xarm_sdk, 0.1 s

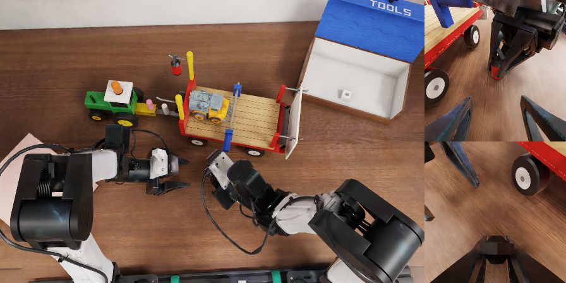R 267 12 26, 53 55 -65, 72 -70 -1, 22. L 268 85 47, 2 -91 -41, -100 -2 0, 56. Camera 23 28 898, 36 -2 -93, -4 -100 0
right.set_servo_cartesian([267.5, 12.1, 25.7, -179.2, -49.6, 45.3])
right.set_gripper_position(186)
left.set_servo_cartesian([267.9, 85.3, 46.9, -179.8, -65.9, -89.1])
left.set_gripper_position(478)

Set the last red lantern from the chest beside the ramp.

right.set_servo_cartesian([265.6, 11.0, 24.4, -179.1, -49.5, 45.2])
right.set_gripper_position(147)
left.set_servo_cartesian([267.7, 85.3, 46.9, -180.2, -65.9, -88.7])
left.set_gripper_position(476)
